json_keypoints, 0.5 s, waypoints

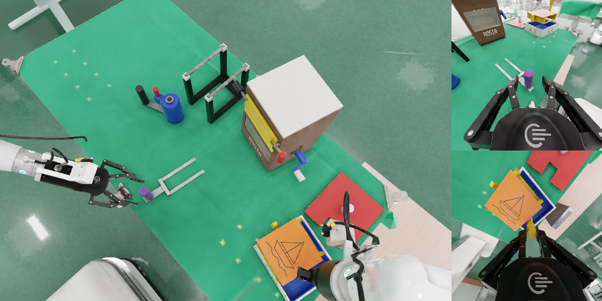R 424 -268 157, -1 -1 -100, 54 -84 0, 22. L 253 191 72, 50 -70 -50, -82 -58 -1, 60. Camera 307 -105 895, 24 25 -94, 72 -69 0
{"right": {"points": [425.1, -266.9, 277.4, 413.0, -250.0, 157.4, 435.7, -285.4, 157.5]}, "left": {"points": [192.9, 275.9, 131.7, 220.9, 168.3, 71.5, 285.9, 214.3, 72.3]}}

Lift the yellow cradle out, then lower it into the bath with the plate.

{"right": {"points": [431.6, -302.3, 268.5, 425.5, -293.9, 148.6, 436.7, -310.5, 148.5]}, "left": {"points": [169.6, 308.6, 162.7, 197.8, 201.5, 101.7, 263.0, 248.0, 102.7]}}
